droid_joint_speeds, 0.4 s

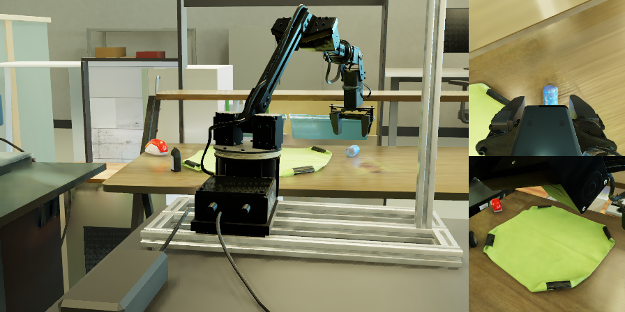R joints -19 51 -45 0 75 1, 469 -166 56, 11 -4 -99, -35 -94 0, 51. Camera -822 -111 250, 97 15 -19, 16 -99 -1

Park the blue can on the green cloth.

[0.00, 0.01, -0.02, 0.00, 0.01, 0.00, 0.00]
